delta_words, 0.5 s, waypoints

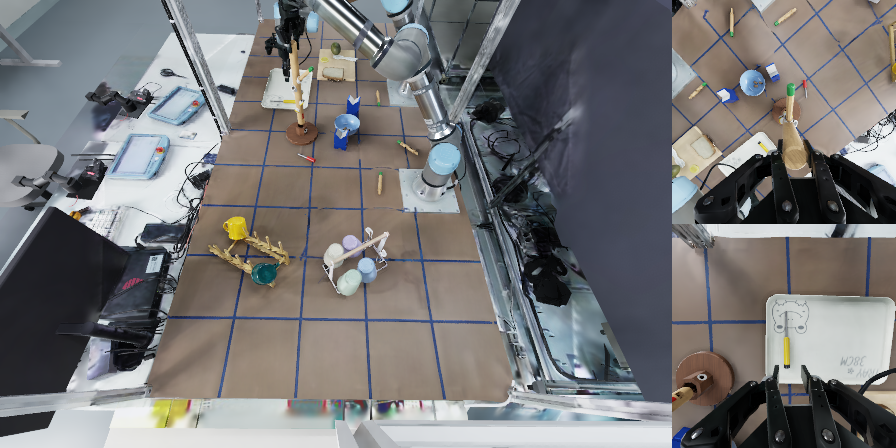R -235 857 1379, -6 100 0, 1 0 100, 38. L -154 579 1128, 1 100 -2, -64 -1 -76, 35. Camera 1015, 2 87 49, 100 -3 0

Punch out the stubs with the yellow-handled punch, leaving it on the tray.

R right 0 tipaway 0 open 1 L down 9 near 5 cw 1 close 35
